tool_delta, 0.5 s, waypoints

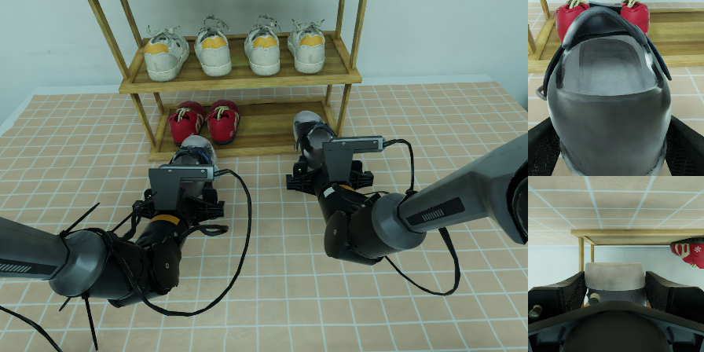R 99 409 414, -4 33 94, -100 0 -4, 66. L -145 422 362, 1 40 92, 100 1 -2, 66. Camera 496, -2 73 68, 100 2 0

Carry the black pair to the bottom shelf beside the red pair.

R479501613499499500460 L515562505494508501459
